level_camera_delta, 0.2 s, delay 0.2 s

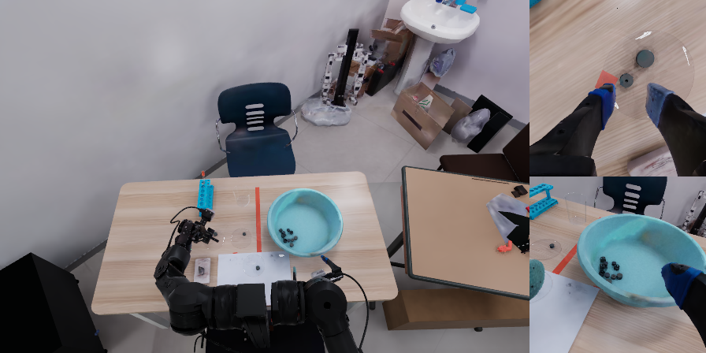R 129 1013 325, -32 18 93, 93 -12 34, 94. L -264 1194 508, 17 94 30, 88 0 -47, 24. Camera 1238, -2 83 56, 100 2 0

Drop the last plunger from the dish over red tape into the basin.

L497504501500500501499
